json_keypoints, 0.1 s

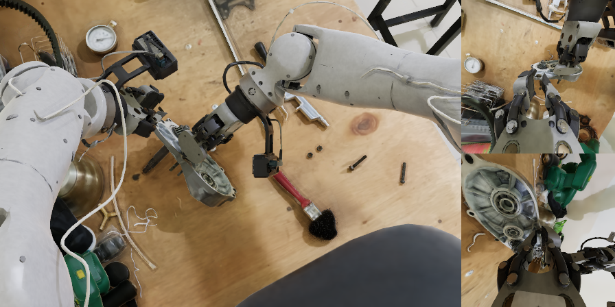R 445 -14 110, -15 89 -44, -13 42 90, 8. L 513 8 176, 7 -52 -85, -97 -23 6, 10. Camera 194 28 1017, 23 -11 -97, -44 -90 0
{"right": {"points": [462.9, -120.1, 162.9, 446.4, -19.8, 97.4, 442.7, -7.8, 122.9]}, "left": {"points": [505.4, 70.4, 278.0, 498.7, 5.0, 176.5, 527.8, 11.8, 174.6]}}

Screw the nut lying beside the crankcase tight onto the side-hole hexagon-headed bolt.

{"right": {"points": [461.9, -121.5, 160.6, 444.6, -20.0, 98.2, 442.1, -11.4, 116.0]}, "left": {"points": [484.3, 92.2, 260.6, 478.6, 21.4, 163.4, 498.1, 25.3, 161.4]}}
